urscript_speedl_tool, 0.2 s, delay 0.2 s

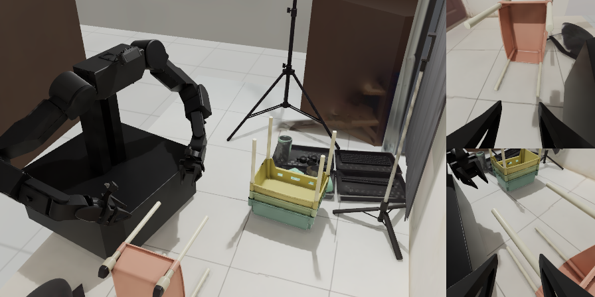R -335 1026 1115, 74 52 43, 51 0 -86, 48. L -147 1127 1399, -20 36 -91, -97 5 23, 44. Base. Camera 1403, 0 56 83, 100 0 0

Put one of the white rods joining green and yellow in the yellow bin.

speedl(in_tool([0.003, -0.001, 0.002, 0.00, 0.02, 0.01]), a=5) # right
rq_move(130) # right
speedl(in_tool([0.031, 0.014, 0.062, 0.02, 0.19, -0.01]), a=5) # left
rq_move(143) # left
set_base([0.000, 0.000, 0.00])
